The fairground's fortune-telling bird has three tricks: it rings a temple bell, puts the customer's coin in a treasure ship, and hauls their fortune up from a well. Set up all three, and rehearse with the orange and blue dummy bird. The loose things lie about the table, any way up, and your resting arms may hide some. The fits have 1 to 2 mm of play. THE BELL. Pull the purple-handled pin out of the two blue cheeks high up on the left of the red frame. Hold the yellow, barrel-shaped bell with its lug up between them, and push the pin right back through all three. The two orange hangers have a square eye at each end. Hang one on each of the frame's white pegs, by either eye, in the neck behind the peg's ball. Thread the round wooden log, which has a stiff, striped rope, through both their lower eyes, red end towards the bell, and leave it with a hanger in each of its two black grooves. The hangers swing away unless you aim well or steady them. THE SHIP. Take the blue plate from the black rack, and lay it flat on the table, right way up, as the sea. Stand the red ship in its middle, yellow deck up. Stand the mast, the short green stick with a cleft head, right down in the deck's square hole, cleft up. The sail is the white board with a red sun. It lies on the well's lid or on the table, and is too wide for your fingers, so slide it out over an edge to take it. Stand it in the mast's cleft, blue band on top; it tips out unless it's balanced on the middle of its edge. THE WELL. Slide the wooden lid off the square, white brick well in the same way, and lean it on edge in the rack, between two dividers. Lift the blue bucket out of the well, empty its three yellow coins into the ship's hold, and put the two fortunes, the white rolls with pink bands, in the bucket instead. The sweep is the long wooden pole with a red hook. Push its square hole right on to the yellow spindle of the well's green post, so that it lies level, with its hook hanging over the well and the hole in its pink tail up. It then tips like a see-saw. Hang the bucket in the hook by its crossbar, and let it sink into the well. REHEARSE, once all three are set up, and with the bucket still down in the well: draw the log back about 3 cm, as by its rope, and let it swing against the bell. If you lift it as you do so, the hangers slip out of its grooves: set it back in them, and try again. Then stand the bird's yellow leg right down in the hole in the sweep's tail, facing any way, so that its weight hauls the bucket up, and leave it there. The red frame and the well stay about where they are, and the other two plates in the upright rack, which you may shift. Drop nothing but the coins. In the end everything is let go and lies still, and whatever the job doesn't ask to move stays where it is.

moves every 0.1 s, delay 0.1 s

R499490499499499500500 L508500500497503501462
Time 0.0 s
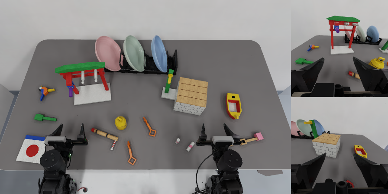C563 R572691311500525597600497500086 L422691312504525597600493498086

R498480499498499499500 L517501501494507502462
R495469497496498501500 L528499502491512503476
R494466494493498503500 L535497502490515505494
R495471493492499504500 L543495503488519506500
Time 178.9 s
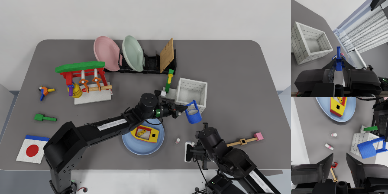C563 R553692293492590543500457590039 L542679328595523523532422446014

R494513489489476481500 L502498502
R494513488489475481500 L502498502
R495513489488475481500 L501499502
R496512489488475482500 L501499502
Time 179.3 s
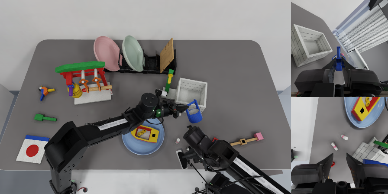C563 R550697290503595531463472589039 L542678328595522523531423444014

R497512489489476483500 L501499501
R498513489489477484500
R500513492491481487500
R501512494493485490500
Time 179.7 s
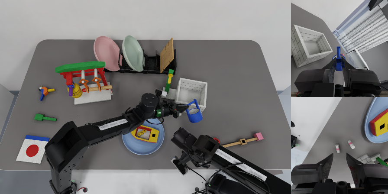C563 R547702288514596523435492576039 L543678329595522524531423444014

R503511496495491494500
R504511497496496496500
R504506497497498497500
R503503496497499498500
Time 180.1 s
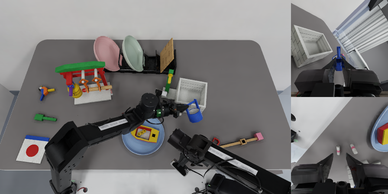C563 R547705288518596521428498569039 L543678329595521524531423444014

R503502496497499498500
R503502496497499498500
R503501496
R504501496
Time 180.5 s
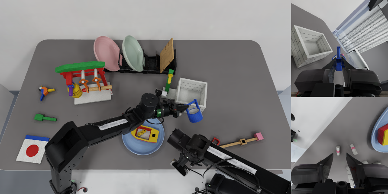C563 R547705288519596521427499568039 L543678329595521524531423444014

R503501496
R501501497
R500500498
R500500499
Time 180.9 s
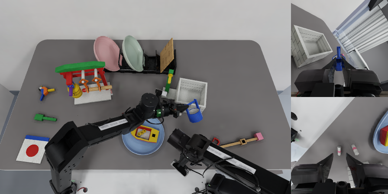C563 R548706287520596520427501568039 L543678329595521524531423444014

hold
hold
R501506500
R502512500
R503518502
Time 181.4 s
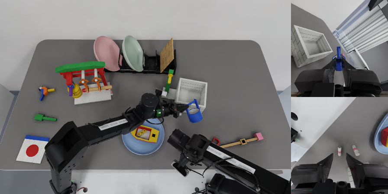C563 R549707287520596519427502568039 L543678329595521524531423444014

R502519504
R501516504
R500513504
R501511503
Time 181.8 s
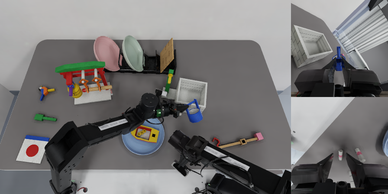C563 R550713288520596519427502568039 L543678329595521524531423444014

R501509503
R500508503
R500507502
R501507502
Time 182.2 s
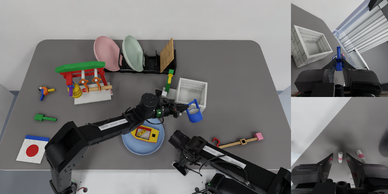C563 R550717289520596519427502568039 L543678329595521524531423444014

R501508502
R500506502
R500503502
hold
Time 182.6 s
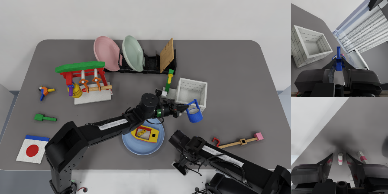C563 R550719289520596519427502568039 L543678329595521524531423444014

R500501500501500500461
R500501500501500500461
R500501500501500500476
R500501501501500500487
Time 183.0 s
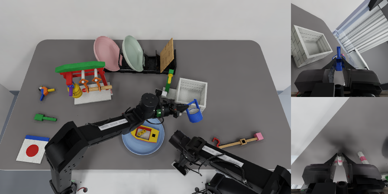C563 R550719289520596519426502568014 L543678329595521524531423444014

R500501501501500500487
R500500500501500500487
hold
R501501500
hold
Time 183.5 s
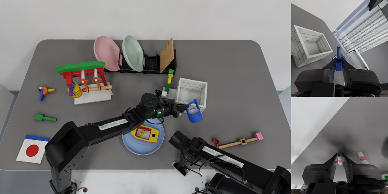C563 R550719289520596520426501568014 L543678329595521524531423444014

R500500501
R500494501
R500487500
R501476501500504503490
R503470500501507505490
R503467500502512510490
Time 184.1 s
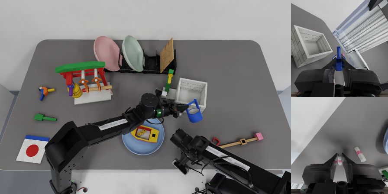C563 R550713290517596522428497570014 L543678329595521524531423444014

R503466500502517514490
R502465502503521517490
R502466503504523519490
R501467505503525520490
